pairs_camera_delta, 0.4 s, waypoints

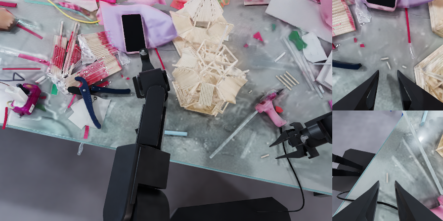R 330 122 684, -64 48 60, -31 -87 37, 34. L -51 -80 769, -8 -2 100, 97 -24 8, 42. Camera 699, 5 -43 -90

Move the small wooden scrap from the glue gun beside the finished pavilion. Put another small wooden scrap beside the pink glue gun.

R: position x=-15 y=+15 z=+21 rotation rx=-1.0 ry=+0.3 rz=-0.2 grip=+1 | L: position x=+0 y=-2 z=+24 rotation rx=-0.2 ry=+0.0 rz=-0.3 grip=+1
